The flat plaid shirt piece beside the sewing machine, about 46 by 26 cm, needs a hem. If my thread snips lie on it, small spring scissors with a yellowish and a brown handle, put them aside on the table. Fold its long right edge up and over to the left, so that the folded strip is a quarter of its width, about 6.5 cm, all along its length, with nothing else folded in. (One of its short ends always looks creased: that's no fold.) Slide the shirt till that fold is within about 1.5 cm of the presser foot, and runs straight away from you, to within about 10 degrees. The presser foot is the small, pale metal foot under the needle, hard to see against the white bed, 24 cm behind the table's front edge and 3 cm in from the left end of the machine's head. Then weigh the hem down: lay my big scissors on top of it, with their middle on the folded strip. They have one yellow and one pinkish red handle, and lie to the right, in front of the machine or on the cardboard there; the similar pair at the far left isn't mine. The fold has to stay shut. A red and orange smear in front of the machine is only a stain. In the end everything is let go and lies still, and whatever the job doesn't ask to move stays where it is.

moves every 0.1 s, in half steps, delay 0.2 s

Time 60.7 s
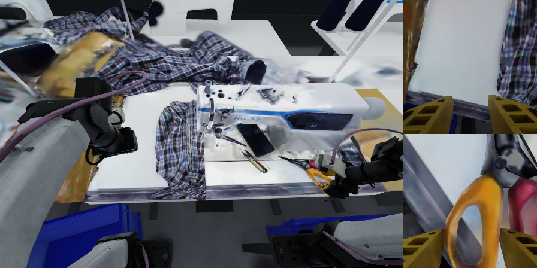C554 R612646300473595517550499587056 L445611313490594532596501527037

R502470489
R501446491
R503424499
R507436504
R504460501
R499484494
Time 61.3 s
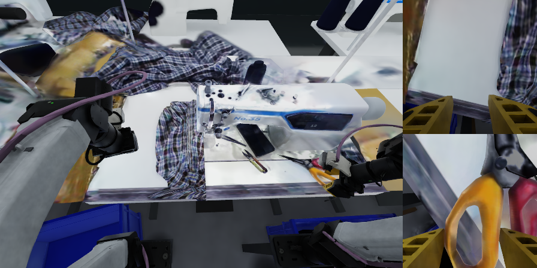C554 R612640299473595516550500587056 L445611313490594532596501527037

R501490496
R503492499
R506492502
R508492503
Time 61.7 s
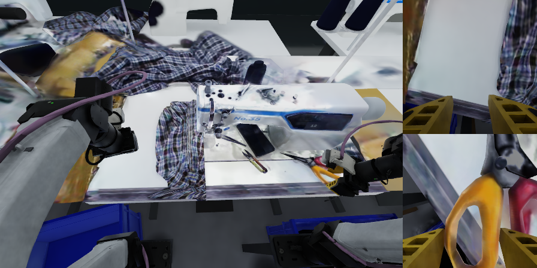C554 R612637299472595515550501587056 L445611313490594532596501528037

R508492503
R505496503
hold
hold
